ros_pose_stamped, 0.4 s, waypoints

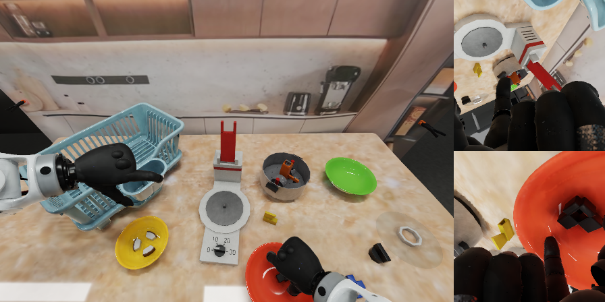R 300 -165 40, 0 1 -100, -91 -41 0, 63, tips -26 -115 192, -20 -186 191, -10 -141 106, 3 -138 95, 18 -131 88. L 430 207 228, -2 -30 -95, 67 -71 21, 64, tips -26 116 187, -20 195 186, -14 141 92, 4 140 85, 17 139 82. Camera 170 -9 615, 70 1 -71, 1 -100 0
right_pose: {position: {x: 0.3000, y: -0.1651, z: 0.0398}, orientation: {x: -0.839, y: 0.545, z: 0.003, w: 0.004}}
right_gripper: {position: 0.0633}
right_thumb: {thumb_x: -0.0255, thumb_y: -0.1150, thumb_z: 0.1917}
right_index: {index_x: -0.0197, index_y: -0.1855, index_z: 0.1912}
right_middle: {middle_x: -0.0095, middle_y: -0.1405, middle_z: 0.1060}
right_ring: {ring_x: 0.0030, ring_y: -0.1375, ring_z: 0.0949}
right_little: {little_x: 0.0184, little_y: -0.1307, little_z: 0.0877}
left_pose: {position: {x: 0.4303, y: 0.2068, z: 0.2281}, orientation: {x: 0.924, y: 0.353, z: -0.064, w: 0.137}}
left_gripper: {position: 0.0641}
left_thumb: {thumb_x: -0.0258, thumb_y: 0.1162, thumb_z: 0.1872}
left_index: {index_x: -0.0200, index_y: 0.1948, index_z: 0.1861}
left_middle: {middle_x: -0.0144, middle_y: 0.1406, middle_z: 0.0920}
left_ring: {ring_x: 0.0037, ring_y: 0.1401, ring_z: 0.0850}
left_little: {little_x: 0.0171, little_y: 0.1391, little_z: 0.0816}

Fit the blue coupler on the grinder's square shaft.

right_pose: {position: {x: 0.2987, y: -0.1674, z: 0.0821}, orientation: {x: -0.838, y: 0.545, z: 0.004, w: 0.002}}
right_gripper: {position: 0.0665}
right_little: {little_x: 0.0183, little_y: -0.1308, little_z: 0.0876}
left_gripper: {position: 0.0656}
left_thumb: {thumb_x: -0.0252, thumb_y: 0.1164, thumb_z: 0.1871}
left_index: {index_x: -0.0199, index_y: 0.1947, index_z: 0.1861}
left_middle: {middle_x: -0.0145, middle_y: 0.1406, middle_z: 0.0919}
